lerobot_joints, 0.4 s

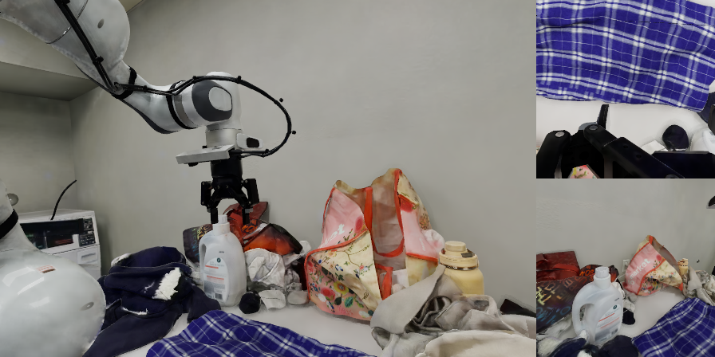R joints 5 -25 5 -134 0 108 0, 408 65 325, -1 -1 -100, -14 99 -1, 88. Camera -78 -424 440, 80 61 -2, 60 -80 -6
{"j1.pos": 4.7, "j2.pos": -25.1, "j3.pos": 4.6, "j4.pos": -134.1, "j5.pos": 0.3, "j6.pos": 108.5, "j7.pos": -0.1, "grip.pos": 100}

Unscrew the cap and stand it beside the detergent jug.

{"j1.pos": 7.5, "j2.pos": -15.8, "j3.pos": 6.7, "j4.pos": -124.0, "j5.pos": 1.5, "j6.pos": 107.8, "j7.pos": -3.4, "grip.pos": 100}
